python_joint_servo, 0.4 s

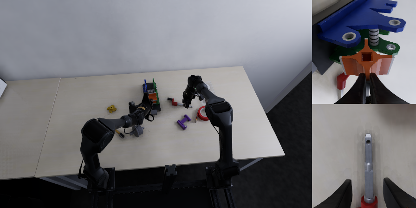R joints 13 133 -103 6 63 112, 451 -174 46, 4 11 -99, -98 19 -2, 36. L joints -38 107 -51 -34 -23 -78, 406 47 134, 81 -34 -49, 51 0 86, 5. Camera -173 20 1005, 54 0 -84, -2 -100 -1
right.servo_j([0.232, 2.314, -1.796, 0.104, 1.101, 1.958])
right.gripper.move(0.036)
left.servo_j([-0.667, 1.860, -0.883, -0.589, -0.410, -1.365])
left.gripper.move(0.005)

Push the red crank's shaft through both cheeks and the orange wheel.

right.servo_j([0.234, 2.327, -1.783, 0.092, 1.105, 1.957])
right.gripper.move(0.035)
left.servo_j([-0.666, 1.858, -0.885, -0.588, -0.414, -1.367])
left.gripper.move(0.000)
